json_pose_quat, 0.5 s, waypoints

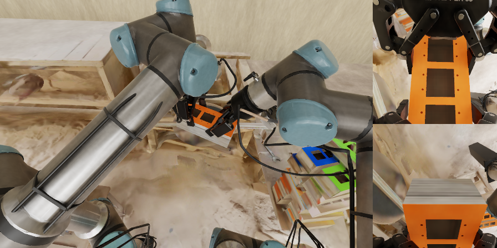R 313 -37 486, 22 51 -83, -91 42 2, 82. L 338 13 492, -13 -23 -97, -91 42 2, 88. Camera -71 37 896, 68 2 -73, 4 -100 1
{"right": {"position": [0.313, -0.037, 0.486], "rotation": [0.237, -0.514, 0.808, 0.162], "gripper": 0.082}, "left": {"position": [0.338, 0.013, 0.492], "rotation": [0.115, 0.534, -0.835, 0.062], "gripper": 0.088}}

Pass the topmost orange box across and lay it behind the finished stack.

{"right": {"gripper": 0.070}, "left": {"position": [0.362, 0.067, 0.536], "rotation": [0.116, 0.535, -0.835, 0.061]}}
